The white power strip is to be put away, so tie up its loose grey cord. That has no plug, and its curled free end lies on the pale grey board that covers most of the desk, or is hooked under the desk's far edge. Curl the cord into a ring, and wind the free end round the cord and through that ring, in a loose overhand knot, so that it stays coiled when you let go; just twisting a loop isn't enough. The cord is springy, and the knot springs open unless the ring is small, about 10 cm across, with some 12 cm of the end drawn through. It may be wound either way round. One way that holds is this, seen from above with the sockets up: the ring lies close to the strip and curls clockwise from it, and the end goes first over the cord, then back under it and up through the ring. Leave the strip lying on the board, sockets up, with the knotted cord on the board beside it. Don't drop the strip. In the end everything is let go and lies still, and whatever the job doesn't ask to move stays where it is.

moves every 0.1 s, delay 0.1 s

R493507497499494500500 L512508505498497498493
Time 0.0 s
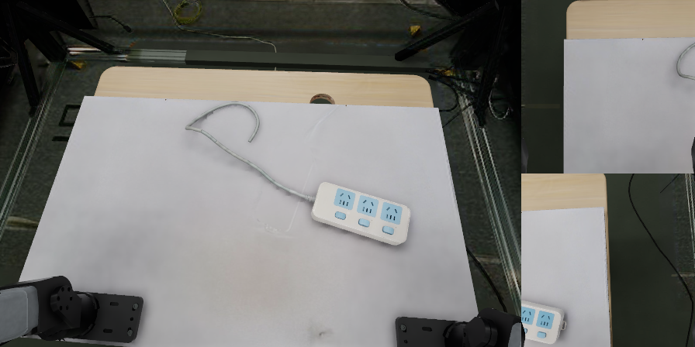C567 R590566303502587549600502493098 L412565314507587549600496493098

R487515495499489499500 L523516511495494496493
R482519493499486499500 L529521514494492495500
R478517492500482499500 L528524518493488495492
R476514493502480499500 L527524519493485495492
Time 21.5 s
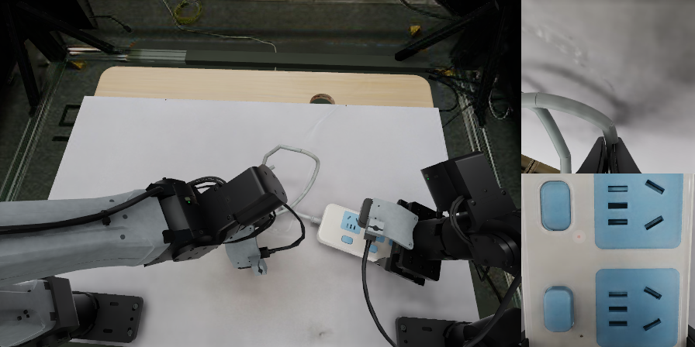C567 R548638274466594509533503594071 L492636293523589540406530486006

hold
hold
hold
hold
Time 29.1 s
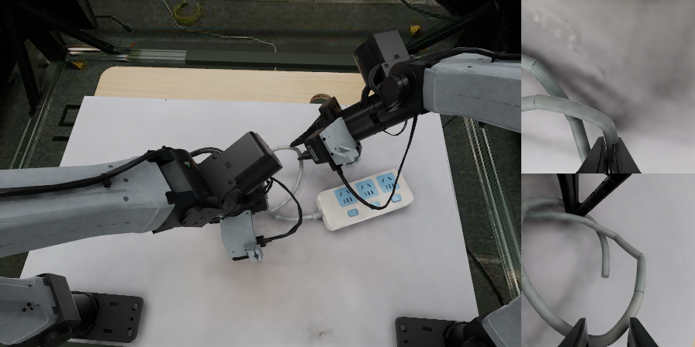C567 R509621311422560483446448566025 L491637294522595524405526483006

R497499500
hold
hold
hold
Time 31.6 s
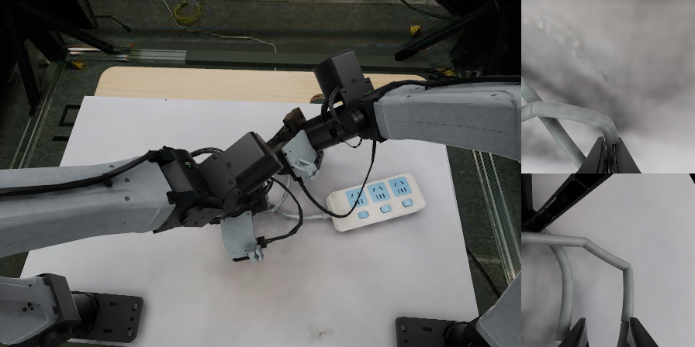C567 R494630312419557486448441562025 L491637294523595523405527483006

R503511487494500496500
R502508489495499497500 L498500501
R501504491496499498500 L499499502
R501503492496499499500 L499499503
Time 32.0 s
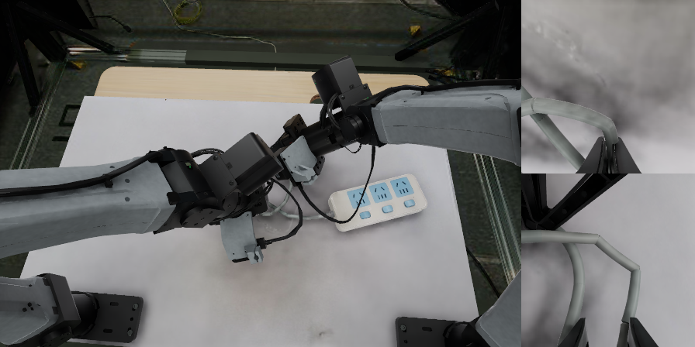C567 R495632310420559485447444564025 L491637293522595522405526483006

R501501494497499499500 L500499503
R501498502
R500495507502501502500
R500495508503501502500
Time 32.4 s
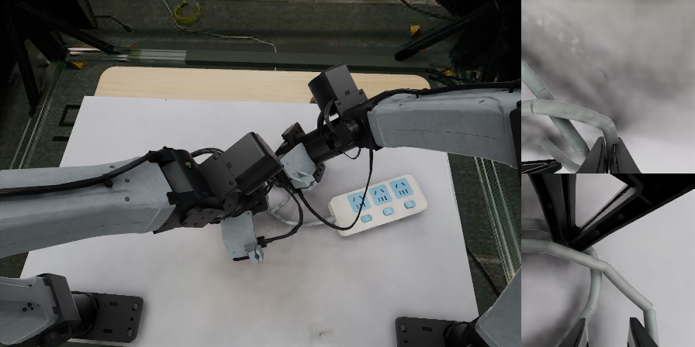C567 R495634306422560481445449566025 L491637294522595524405527483006

R500495508503501502500
R500495508503501502500
R499495507503501502500
R499496507503501502500
R500497506
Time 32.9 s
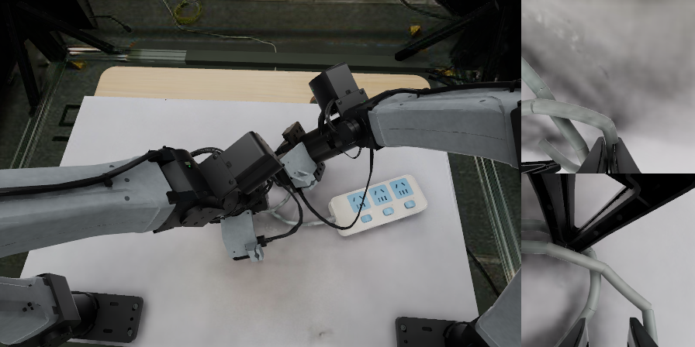C567 R495633307421559482445447565025 L491637295522594524405527482006

R500497505 L499500498
R500498504 L499500498
R500498502 L499500498
R500498502 L499501497
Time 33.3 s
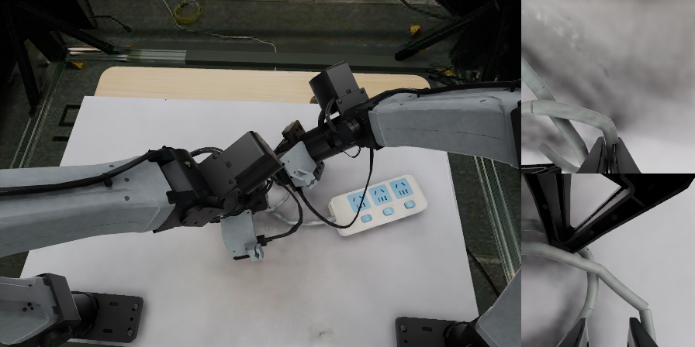C567 R495633307421559482446447565025 L491637295522594524405527482006

L499500497
L499500497
L499500498
R504495501 L500500498
R509491501 L500500498
R512488501 L499500498
R515486501 L499500498
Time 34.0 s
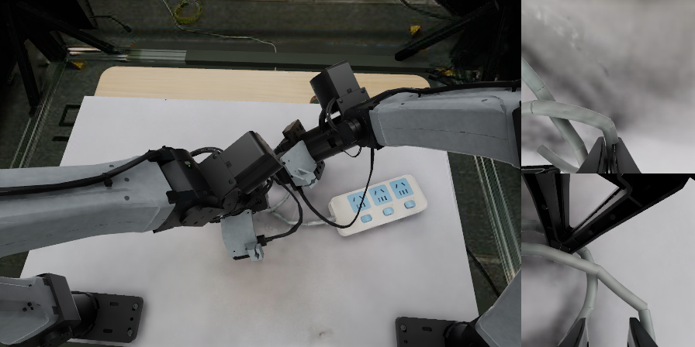C567 R496632308421558482446447566025 L491636295523594525405527482006

R512488501 L498501498
R507492500 L498501498
R503494500 L498501498
R502493502503498500500 L498501498
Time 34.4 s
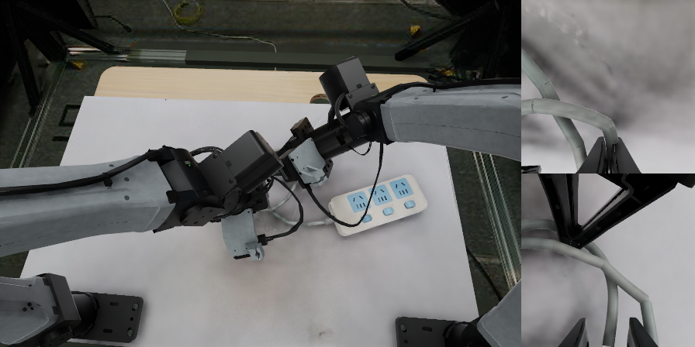C567 R498631307421559481446449567025 L491636295523594525405527482006

R501493502503499501500 L498501498
R501493503503499501500 L498501498
R500492505504499501500 L498501498
R500493504503499501500 L498501498
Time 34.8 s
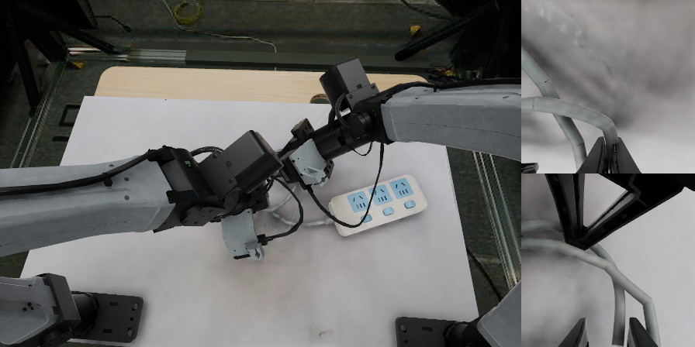C567 R499631307422559481445449566025 L491636295522594525405527482006

R499494504 L498501498
R499496504 L499501498
R499498503 L499501498
R499499502
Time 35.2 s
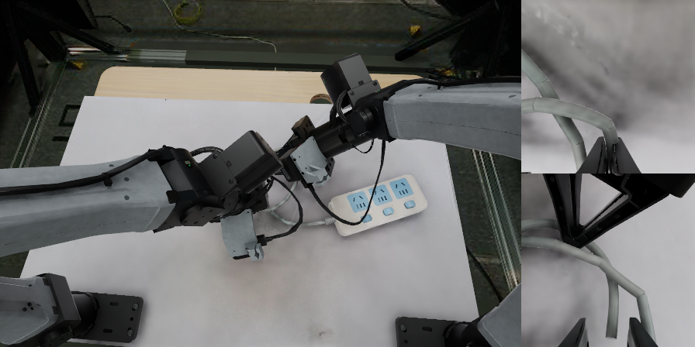C567 R499629307421559481445447565025 L491637295522594525405527482006

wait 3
R496503501
R493506500
R491508500
R491510500
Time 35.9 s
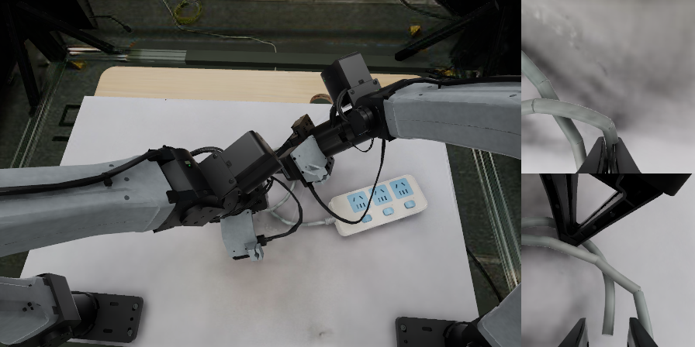C567 R498629308421559482446446564025 L491637295522594524405526482006

R490513499
R489515498
R489518497
R491518497497501498500
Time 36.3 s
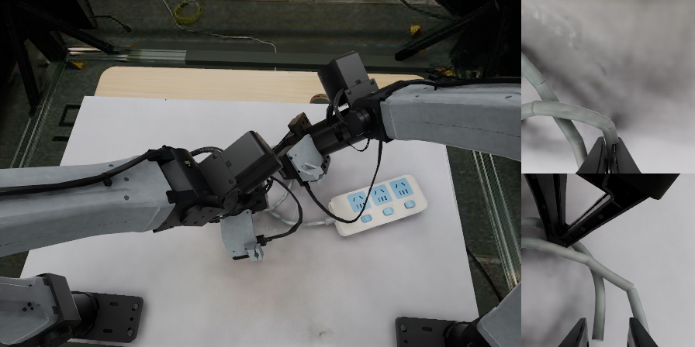C567 R496629309420558483446444563025 L491637295521595524405526482006

R494517497497501498500
R496516497497501497500
R497516496497501497500
R498516496497501497500
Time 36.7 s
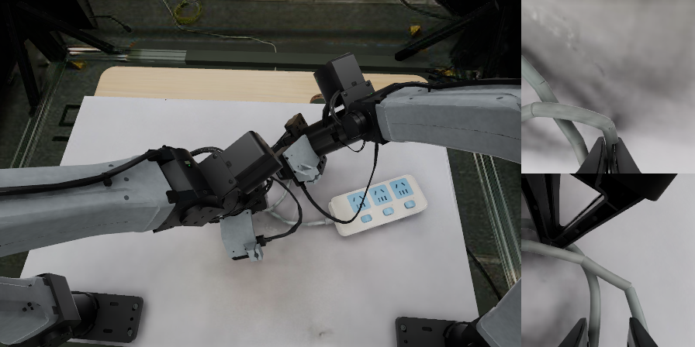C567 R495629309420557483447444564025 L491637295521595524405526482006

R498516496497501497500
R499515496497501497500
R501512496498500497500
R502508496
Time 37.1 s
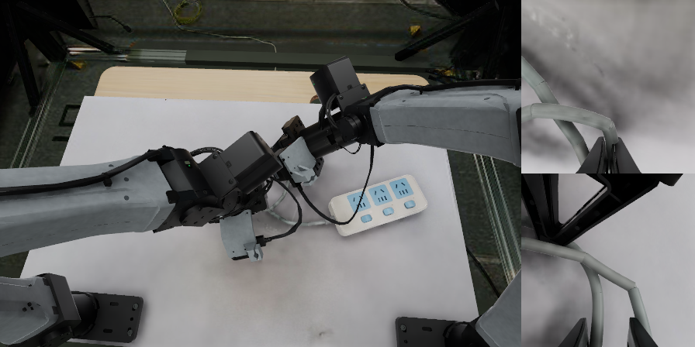C567 R494632309420558483446445564025 L491637294521595524405526482006

R502505496
R502504497
R502503497
R502502497
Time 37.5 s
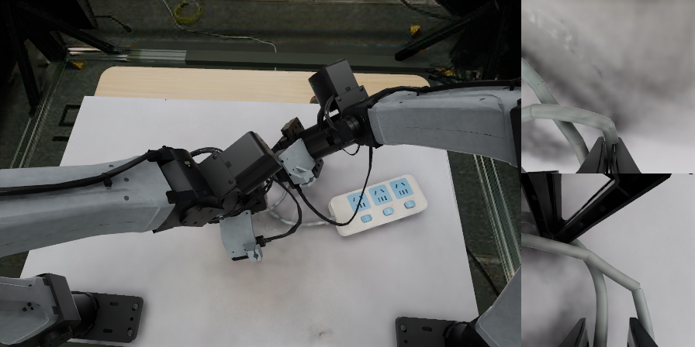C567 R494633309421559483446446565025 L491637294521595524405526482006

R501502498
hold
hold
hold
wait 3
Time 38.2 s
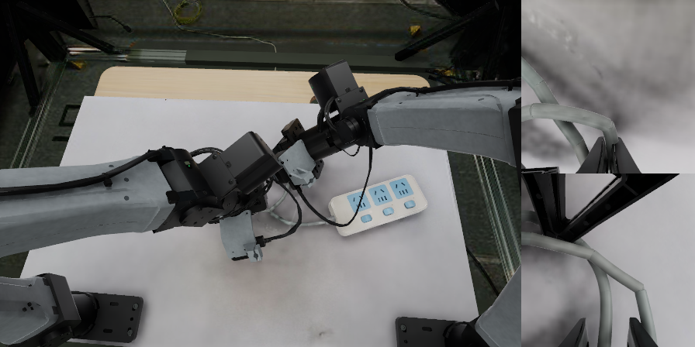C567 R495633308421559483446446565025 L491637294521595524405526482006

hold
R500499500500500500476
R500499500500500500476
R500499500500500501493
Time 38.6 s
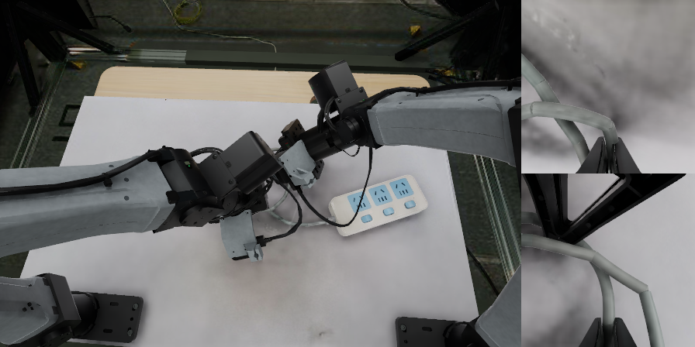C567 R495633308421559482445447565006 L491637295522595524405526482006

R500499501500500501495
R500499501500500501495
R500499500500500501495
R500499500
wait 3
L500500500499500501514
L500500500499500501512
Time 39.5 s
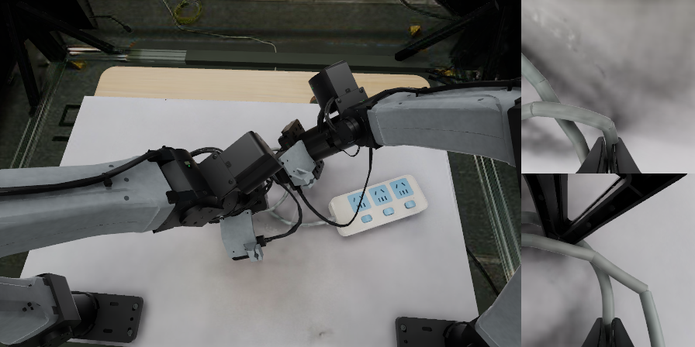C567 R495634308421559483446447565006 L491637295522594524405527482012

L500500500499500501509
R499498501
R499498501 L498501498
R499498500 L497502498
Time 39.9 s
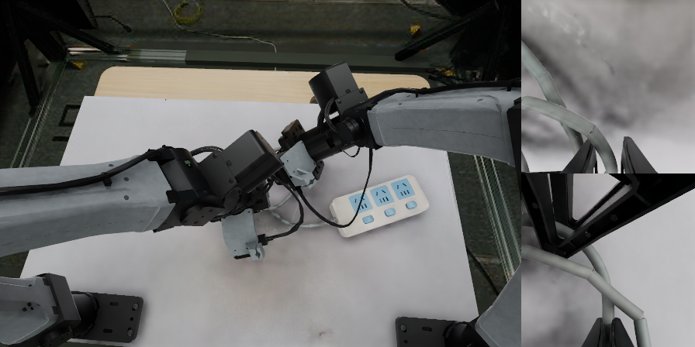C567 R495633308421559482446446565006 L492636295523594525405528483017

L492490492499498502500
L487477486499496502500
L481466483499491501500
L476462481499486502500
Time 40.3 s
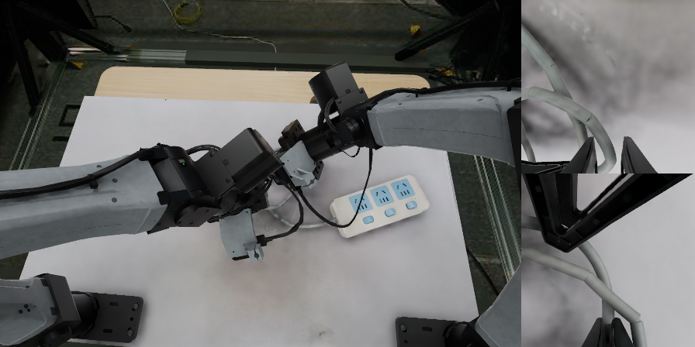C567 R494633308421558482446446565006 L489628292523594525406528480017

L479473486499486502500
R499498497495505500496 L477480493499486497500
R499497493490510500496 L475484499500486491500
R498495488484514500495 L477487501501488485500
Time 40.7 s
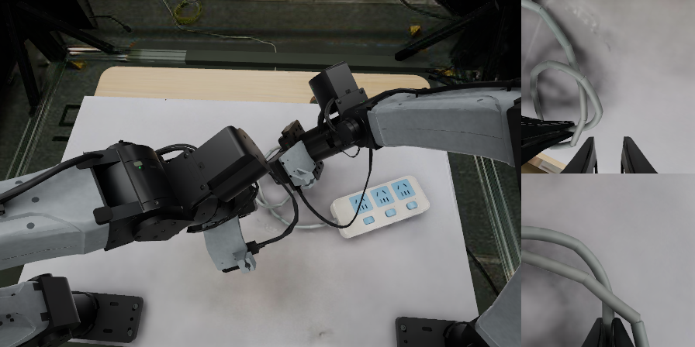C567 R495634307420558482448449569006 L485620290525593528410533471017

R496490486482517501496 L480491503501490482500
R493482488483518503495 L491496503501493480500
R491479490484519504496 L499497504502494479500
R491479491483519504495 L503496504502495479500
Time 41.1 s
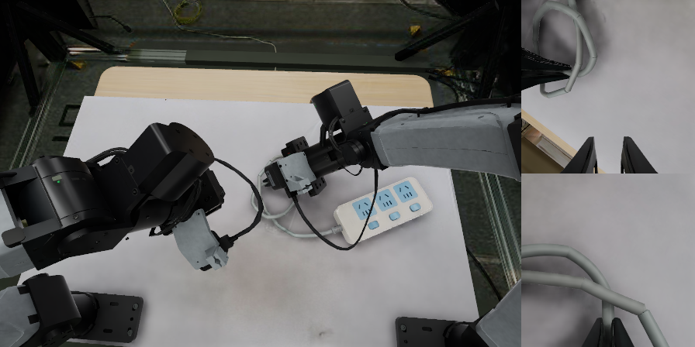C567 R496635301419556483460467585006 L478617290537587533420548464017

R491480492483519504496 L505495505502495479500
R492482498489515504496 L507495505502496484500
R492482499491514504495 L507496504501496486500
R492482500492513503495 L507496504501496487500
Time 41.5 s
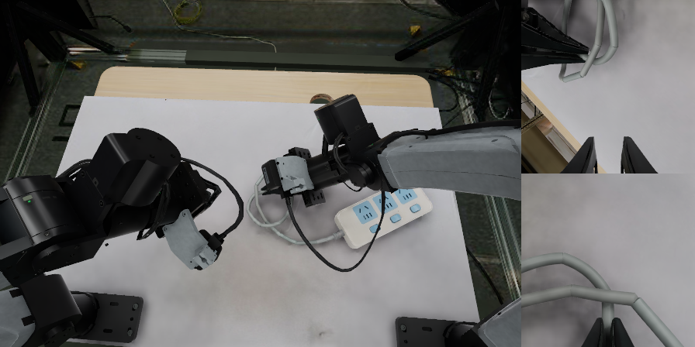C567 R495634296416552487475485596006 L478615291549580536430560462017

R493483498492513503496 L504497504501496487500
R493483502496510503495 L504498503501497490500
R494484503496510503495 L505498503501497490505
R494484502496511503496 L505498503501497490505
